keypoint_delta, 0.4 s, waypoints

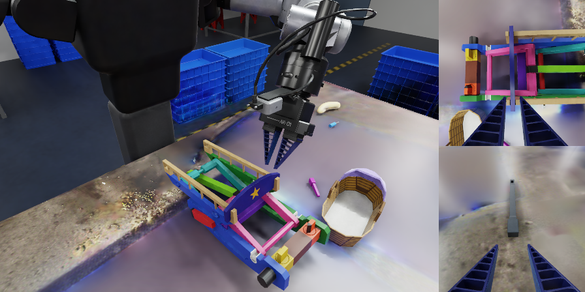R -534 504 206, 43 52 -73, -86 0 -51, 47. L 114 375 437, -30 85 -42, -66 14 74, 23. Camera 550, 0 60 80, 100 0 0

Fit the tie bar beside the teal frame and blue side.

R520527464496500497504500502 L500500500497501503503499497
